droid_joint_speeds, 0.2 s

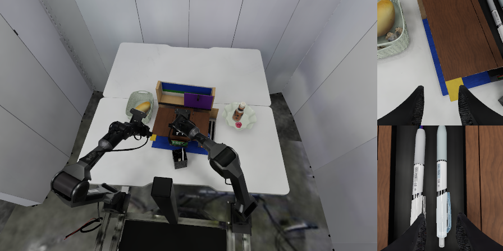R joints 47 124 -105 -20 62 57, 386 14 140, 42 -1 -91, -4 -100 -1, 27. L joints -21 72 -54 3 39 -4, 317 202 222, 54 -17 -82, -31 -95 0, 32. Camera -158 -44 1065, 52 3 -85, 9 -100 3

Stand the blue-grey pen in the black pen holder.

[0.00, 0.06, 0.04, -0.02, -0.10, 0.04, 0.73, 0.00, 0.00, 0.00, 0.00, 0.00, 0.00, 0.67]
